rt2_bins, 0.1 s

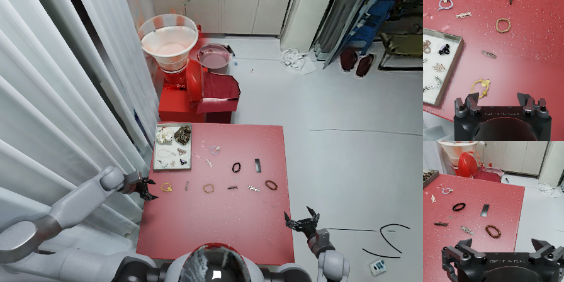R 301 -349 203, 79 19 -59, 26 -97 3, 102. L 375 302 136, 15 -42 -90, -95 -33 0, 70. Camera 33 3 1357, 46 3 -89, 5 -100 -1

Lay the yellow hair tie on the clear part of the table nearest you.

0 128 128 128 128 128 128 0 138 125 119 143 129 101 82
